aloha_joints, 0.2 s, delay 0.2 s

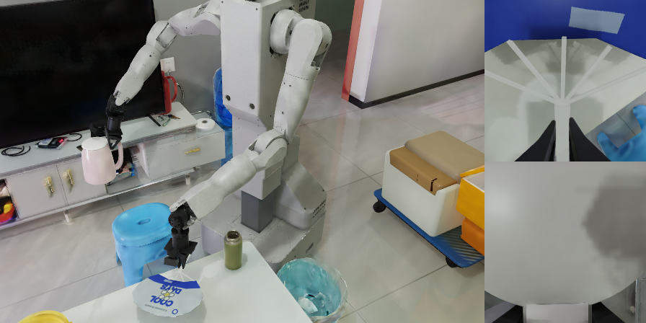R joints 33 -67 -1 99 -106 -33 -39, 372 -579 207, 25 -14 -96, -47 -88 1, 32. L joints 21 -3 -13 -55 62 47 -58, 624 110 83, 14 7 -99, 41 -91 0, 11. Torso joints -354. Base. Camera 1334 935 1270, -65 -50 -56, -61 79 0
[0.359, -0.046, -0.227, -0.963, 1.078, 0.818, -1.013, 0.13, 0.585, -1.174, -0.025, 1.724, -1.843, -0.573, -0.675, 0.36, -0.354, 0.000, 0.000, 0.000]

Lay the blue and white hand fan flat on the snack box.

[0.361, -0.032, -0.252, -0.964, 1.111, 0.813, -1.017, 0.00, 0.585, -1.174, -0.025, 1.724, -1.843, -0.573, -0.675, 0.00, -0.354, 0.000, 0.000, 0.000]
